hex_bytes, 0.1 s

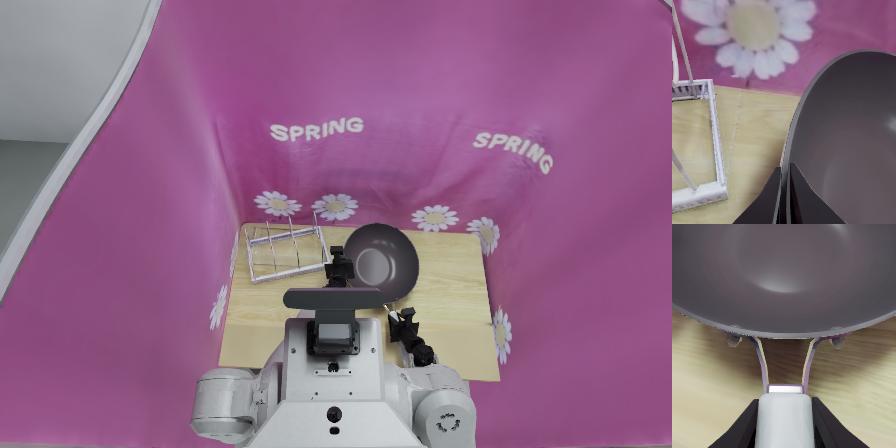R 244 1399 434, -31 51 81, 95 19 24, 30. L 54 1313 633, 14 46 88, 98 -19 -6, 5. Camera 1481, 2 86 51, 100 -2 0

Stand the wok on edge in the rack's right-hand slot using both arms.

8997BC8778698DE856FFF92E81B7AF83B8978B6FFF
